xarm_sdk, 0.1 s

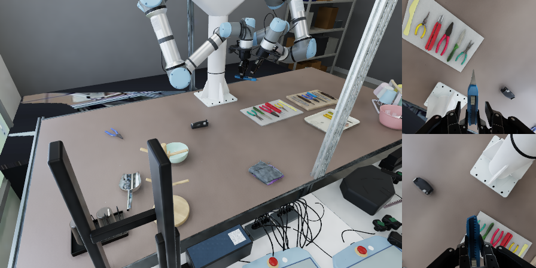R 321 -1 285, 0 0 -100, -56 83 0, 25. L 371 34 310, -28 -19 -94, 56 -83 0, 52. Camera 1445 -870 789, -74 38 -56, 45 89 0
right.set_servo_cartesian([321.0, -0.8, 284.7, -179.9, -0.1, -146.0])
right.set_gripper_position(242)
left.set_servo_cartesian([371.1, 34.4, 310.3, -179.9, 19.9, 34.2])
left.set_gripper_position(506)

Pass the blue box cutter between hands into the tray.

right.set_servo_cartesian([330.9, 5.6, 314.8, -179.9, -0.1, -145.9])
right.set_gripper_position(0)
left.set_gripper_position(503)
